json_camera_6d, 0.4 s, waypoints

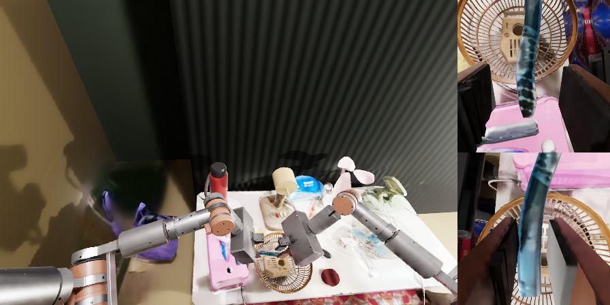R 180 344 752, -49 70 52, -13 -65 75, 17. L 90 326 738, 45 68 57, -3 65 -76, 37. Base. Camera 939, 2 -75 -66
{"right": {"position": [0.180, 0.344, 0.752], "rotation": [-0.864, -0.296, -0.406, -0.130, -0.648, 0.750], "gripper": 0.017}, "left": {"position": [0.090, 0.326, 0.738], "rotation": [0.890, -0.325, -0.318, -0.032, 0.653, -0.756], "gripper": 0.037}, "base": [0.000, 0.000, 0.000]}

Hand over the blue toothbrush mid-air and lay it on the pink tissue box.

{"right": {"position": [0.180, 0.344, 0.752], "rotation": [-0.865, -0.297, -0.406, -0.129, -0.648, 0.750], "gripper": 0.002}, "left": {"position": [0.099, 0.343, 0.756], "rotation": [0.890, -0.318, -0.328, -0.044, 0.655, -0.754], "gripper": 0.027}, "base": [0.000, 0.000, 0.000]}
